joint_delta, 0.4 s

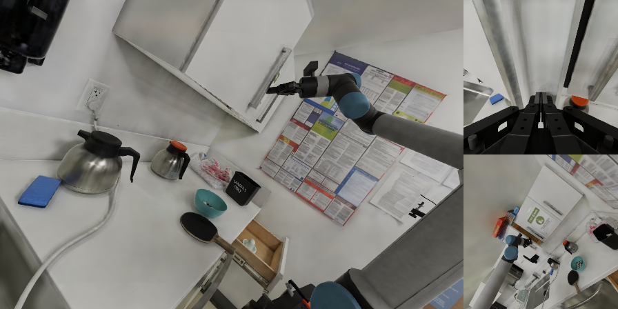R joints -198 -97 88 -116 -44 -47, 590 137 612, 59 57 -57, 70 -72 0, 1. Camera 55 654 433, 71 -69 -15, -53 -66 52

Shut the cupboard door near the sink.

R515536486441503539499
